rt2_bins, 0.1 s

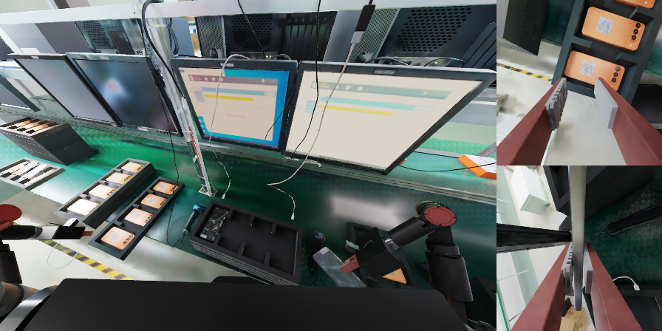R 227 -323 216, -22 52 -83, 67 -53 -51, 9. L 339 739 149, 35 1 -94, 3 -100 0, 30. Base. Head 0 41. Camera 108 -3 789, 73 2 -68, 3 -100 -1

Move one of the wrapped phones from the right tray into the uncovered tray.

0 128 136 133 129 129 125 255 128 128 128 128 128 128 146 128 128 128 128 128
